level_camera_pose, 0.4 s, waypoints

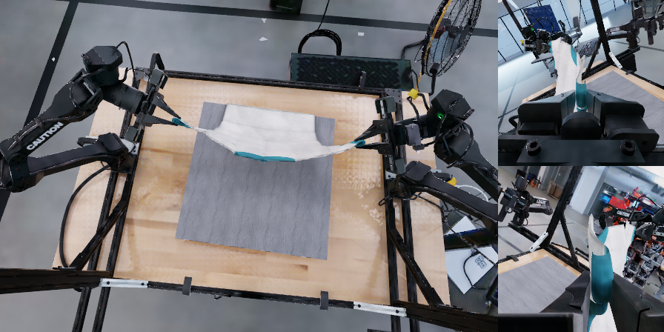R 272 680 289, -97 2 -24, -23 -45 86, 12. L -168 677 344, 91 14 -39, -42 35 -84, 12. Camera 1022, 1 95 32, 100 -1 0
R568670322403502476477455586012 L458669336591514461458535416012

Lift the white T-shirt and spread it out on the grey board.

R564690308420531448440446559000 L457689321569540440428547449000
